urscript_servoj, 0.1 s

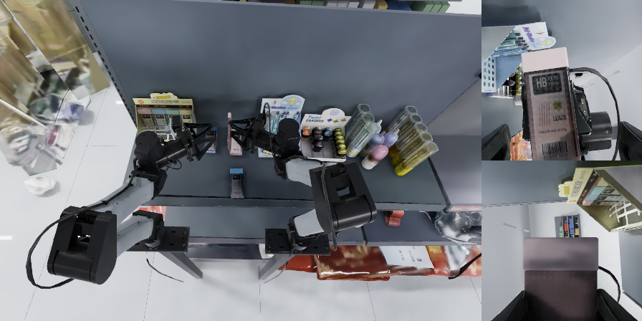R joints 16 80 26 51 -50 90, 302 -12 206, 41 91 -3, -6 -1 -100, 47. L joints -10 58 15 43 47 -88, 266 61 221, 55 -84 0, -3 -2 100, 75. Camera -181 -26 844, 50 -1 -87, 2 -100 3
servoj([0.2767, 1.4024, 0.4564, 0.8954, -0.8731, 1.5785]) # right
rq_move(134) # right
servoj([-0.1692, 1.0135, 0.2690, 0.7445, 0.8209, -1.5306]) # left
rq_move(61) # left

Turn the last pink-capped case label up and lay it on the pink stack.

servoj([0.2667, 1.3931, 0.4430, 0.9624, -0.8581, 1.6046]) # right
rq_move(160) # right
servoj([-0.1785, 1.0262, 0.2501, 0.7957, 0.8049, -1.5497]) # left
rq_move(60) # left
